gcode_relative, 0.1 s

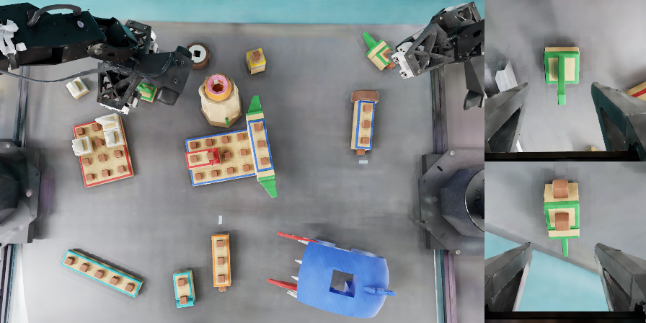R 285 -324 90, 27 25 -93, -63 77 2, 47. L 217 177 62, 0 0 -100, -96 30 0, 47. Camera -13 -23 721, 12 0 -99, 2 -100 0

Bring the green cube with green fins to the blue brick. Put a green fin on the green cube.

T1 G91 G1 X0.6 Y0.3 Z-2.1 A-0.3 B0.1 C-0.1 S47.5
